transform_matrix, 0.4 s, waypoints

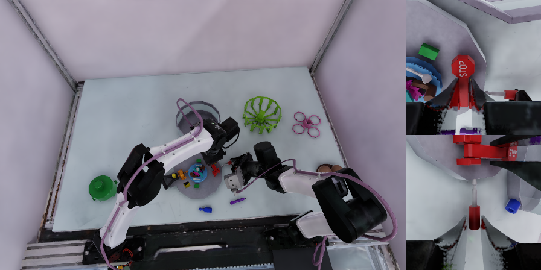R 280 -125 35, 35 72 -60, 63 29 72, 12. L 287 -41 45, 26 11 -96, 41 -91 1, 11. Camera -91 5 923, 49 -2 -87, -7 -100 -1
right matrix: -0.691 0.633 0.349 0.280 0.630 0.290 0.721 -0.125 0.355 0.718 -0.599 0.035; gripper: 0.012
left matrix: 0.874 0.410 0.259 0.287 0.396 -0.912 0.108 -0.041 0.280 0.008 -0.960 0.045; gripper: 0.011

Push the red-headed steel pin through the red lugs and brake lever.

right matrix: -0.699 0.641 0.317 0.274 0.595 0.276 0.755 -0.123 0.396 0.716 -0.574 0.036; gripper: 0.000
left matrix: 0.874 0.413 0.255 0.287 0.397 -0.911 0.114 -0.040 0.279 0.002 -0.960 0.045; gripper: 0.000
